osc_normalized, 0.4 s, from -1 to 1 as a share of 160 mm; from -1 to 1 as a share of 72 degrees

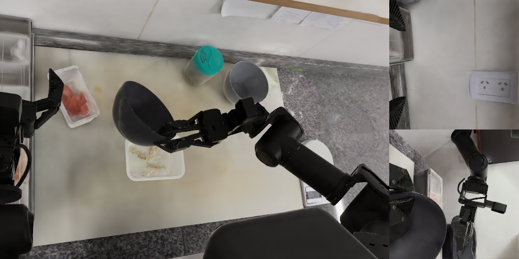R 325 -47 177, -17 98 -13, 98 17 -6, 8. L 491 223 208, 96 -14 -24, -14 -99 1, 95. Camera 153 204 894, 24 -43 -87, -12 -90 41

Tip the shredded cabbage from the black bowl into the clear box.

[0.348, -0.288, -0.203, -0.259, -0.269, 0.134, 1.00, 0.000, 0.000, 0.000, 0.000, 0.000, 0.000, -1.00]
